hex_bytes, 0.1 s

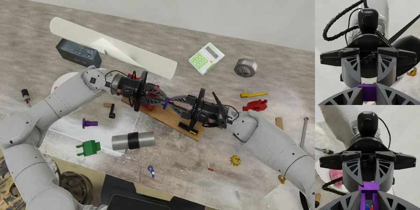R 58 705 309, -94 5 35, 24 -63 74, 15. L 24 702 318, 94 -5 -34, -24 62 -75, 19. Camera 965, 0 92 39, 100 0 0

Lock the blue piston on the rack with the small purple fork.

809805801800800800964800800800800800800FFF
